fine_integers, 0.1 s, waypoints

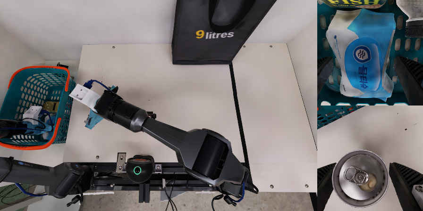R 260 206 257, 24 46 -85, 88 -47 0, 78. L 214 539 37, 18 -1 -98, -5 -100 0, 94. Camera 92 -33 827, 29 1 -96, 0 -100 -1
25992,20571,25733,-23832,-14304,-6662,7796,21385,53880,3688,31230,-833,2773,9411

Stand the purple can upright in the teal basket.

25033,19657,27790,-23891,-14161,-6733,7878,21335,53807,7556,31282,-797,2676,9480
